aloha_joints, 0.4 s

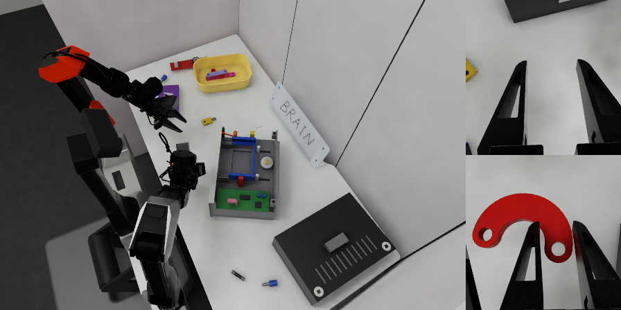R joints 53 101 -49 -13 11 -9, 224 14 120, 26 76 -60, 95 -32 1, 22. L joints -34 80 -43 5 -3 6, 255 151 154, 57 -51 -64, -68 -73 -3, 36. Camera 107 -571 1157, 23 45 -86, 90 -45 0
[-0.590, 1.390, -0.753, 0.096, -0.055, 0.113, 0.35, 0.929, 1.758, -0.851, -0.225, 0.193, -0.162, 0.21]

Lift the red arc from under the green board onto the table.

[-0.553, 1.325, -0.722, 0.213, -0.101, 0.140, 0.35, 1.013, 1.934, -0.794, -0.453, 0.095, -0.037, 0.00]
